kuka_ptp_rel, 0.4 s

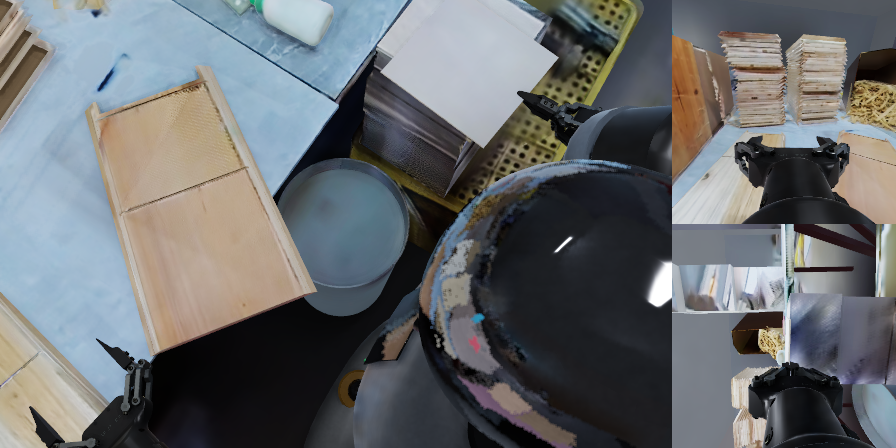R joints -115 68 43 69 109 -21 -70, 131 -469 3, 100 -1 0, 0 4 -100, 3. L joints 98 -80 -34 -128 -9 13 8, 420 195 154, 95 -18 -25, -18 -98 1, 103. Camera 100 111 1137, 14 -23 -96, -85 -52 0

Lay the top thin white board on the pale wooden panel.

R: PTP_REL {A1 -2.51, A2 0.01, A3 1.06, A4 3.50, A5 0.99, A6 0.12, A7 1.53}
R: GRIP(0.0)
